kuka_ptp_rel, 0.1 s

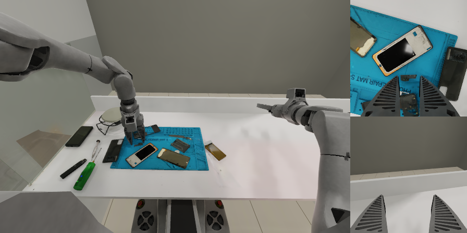R joints -79 -12 25 -118 5 -63 12, 402 -486 176, 89 -19 -43, -21 -98 0, 119. L joints -18 32 135 -67 5 -43 -47, 292 228 34, 0 0 -100, -24 97 0, 52. Base. Camera -235 26 581, 81 0 -59, 0 -100 0

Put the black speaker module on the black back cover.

R: GRIP(118.8)
L: PTP_REL {A1 0.04, A2 0.01, A3 0.02, A4 0.00, A5 -0.31, A6 0.34, A7 -0.15}
L: GRIP(53.3)
